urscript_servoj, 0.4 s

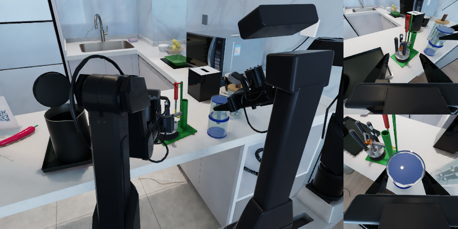R joints 25 98 -33 -38 0 -2, 365 -154 135, 78 39 -49, 45 -89 0, 75. L joints -34 99 -16 -74 1 0, 330 116 166, 82 -53 -21, -54 -84 1, 80. Camera -278 333 533, 80 -34 -49, -39 -92 0
servoj([0.4321, 1.7053, -0.5693, -0.6699, -0.0084, -0.0291]) # right
rq_move(66) # right
servoj([-0.5867, 1.7280, -0.2818, -1.2889, 0.0193, 0.0069]) # left
rq_move(54) # left

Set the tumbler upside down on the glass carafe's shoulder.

servoj([0.4321, 1.7063, -0.5671, -0.6700, -0.0084, -0.0296]) # right
rq_move(91) # right
